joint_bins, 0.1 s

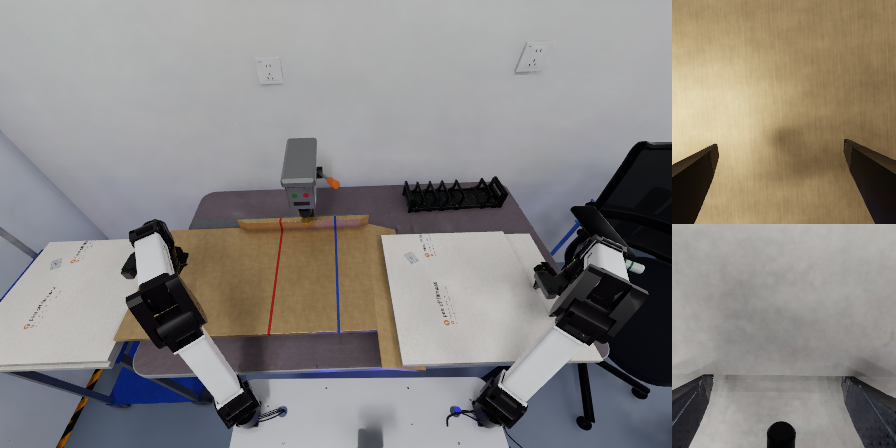R joints -44 116 94 -72 -4 -135, 275 -550 58, -2 10 -99, 100 2 -2, 88. L joints 35 109 98 -69 -15 -56, 304 565 124, -4 29 -96, 100 4 -3, 87. Camera -119 55 863, 67 2 -75, 0 -100 -3

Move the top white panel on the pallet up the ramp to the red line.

136 120 117 131 124 135 255 124 125 125 125 129 123 255
